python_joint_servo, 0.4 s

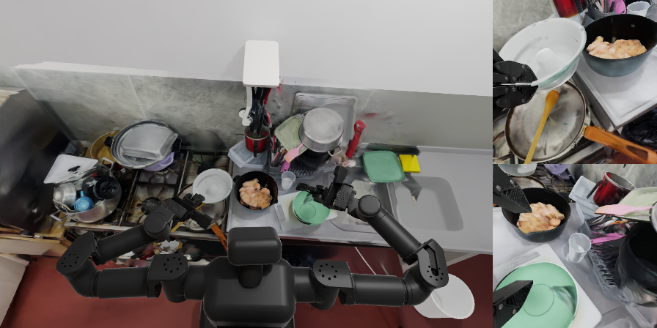R joints -72 -92 68 -127 -161 27 -44, 422 -238 201, 46 41 -79, -20 -82 -54, 100. L joints -72 94 -79 -156 -16 32 -51, 382 227 173, 56 -21 -80, -66 47 -59, 4. Camera -154 10 1321, 54 2 -84, 4 -100 1
right.servo_j([-1.253, -1.612, 1.184, -2.221, -2.805, 0.469, -0.769])
right.gripper.move(0.100)
left.servo_j([-1.262, 1.649, -1.387, -2.718, -0.286, 0.552, -0.893])
left.gripper.move(0.004)

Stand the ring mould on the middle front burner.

left.servo_j([-1.176, 1.786, -1.354, -2.669, -0.238, 0.463, -0.793])
left.gripper.move(0.000)
